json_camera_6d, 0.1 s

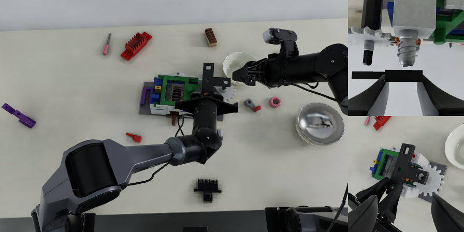R 183 -102 672, -52 -5 85, 85 -4 52, 60. L 94 -69 765, 13 -62 78, -99 -7 11, 32. Camera 830, -2 -40 -92
{"right": {"position": [0.183, -0.102, 0.672], "rotation": [-0.011, -0.998, -0.065, 0.852, -0.043, 0.521], "gripper": 0.060}, "left": {"position": [0.094, -0.069, 0.765], "rotation": [0.013, 0.784, 0.621, -0.991, -0.071, 0.110], "gripper": 0.032}}

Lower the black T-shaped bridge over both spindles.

{"right": {"position": [0.183, -0.102, 0.672], "rotation": [-0.011, -0.998, -0.065, 0.852, -0.043, 0.522], "gripper": 0.060}, "left": {"position": [0.092, -0.066, 0.766], "rotation": [-0.019, 0.799, 0.601, -0.993, -0.083, 0.079], "gripper": 0.000}}
